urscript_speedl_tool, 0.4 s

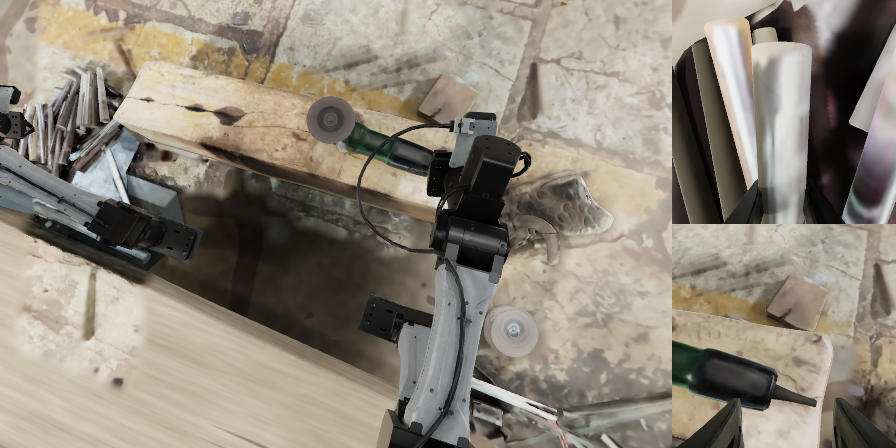R 135 663 195, 6 72 69, 100 0 -8, 45. L -959 951 388, -14 96 23, 99 15 -3, 20. Camera 872, -10 99 12, 99 10 0

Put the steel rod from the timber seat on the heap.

speedl(in_tool([0.000, 0.000, 0.000, 0.00, 0.00, 0.00]), a=5) # right
rq_move(142) # right
speedl(in_tool([0.001, 0.001, 0.000, 0.00, 0.00, -0.01]), a=5) # left
rq_move(255) # left
